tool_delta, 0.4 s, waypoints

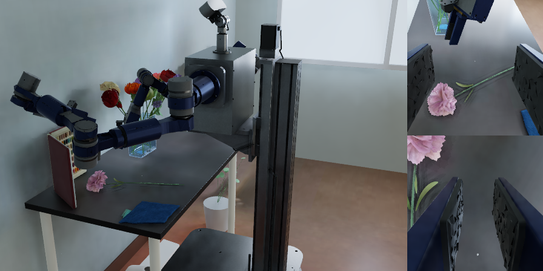R -353 692 1783, -41 91 -8, -13 2 99, 19. L -418 499 1515, 41 46 79, 89 -1 -45, 51. Base. Camera 844, 0 34 94, 100 0 0

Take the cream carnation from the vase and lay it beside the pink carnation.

R517615393478548488501 L500500500500500500501 B500500500
